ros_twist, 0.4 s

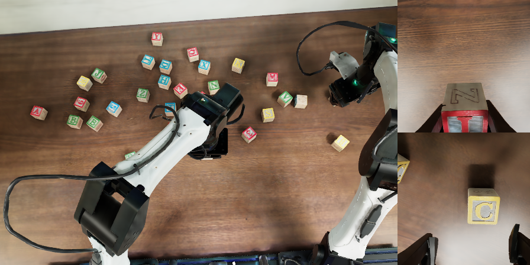R 428 -372 68, 8 4 -100, 40 -91 -1, 62. L 285 12 91, -2 1 -100, -5 -100 -1, 30. Camera 47 15 902, 34 2 -94, -5 -100 -4

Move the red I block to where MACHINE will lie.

right_twist: {linear: {x: 0.000, y: 0.000, z: 0.000}, angular: {x: 0.00, y: 0.00, z: 0.00}}
right_gripper: {position: 0.062}
left_twist: {linear: {x: 0.003, y: 0.007, z: -0.025}, angular: {x: 0.02, y: 0.02, z: 0.02}}
left_gripper: {position: 0.000}
